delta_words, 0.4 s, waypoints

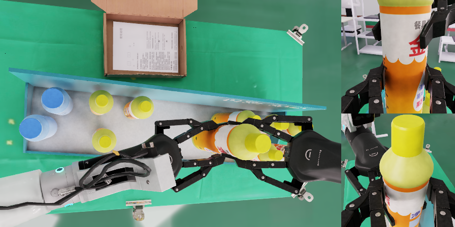R 217 426 -27, -92 34 21, 23 0 97, 47. L 229 476 -28, 97 0 25, 25 1 -97, 46. Camera 889, 26 96 3, 96 -26 0

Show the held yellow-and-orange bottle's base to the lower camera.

R tipaway 0 close 11 L right 1 tipnear 1 close 14
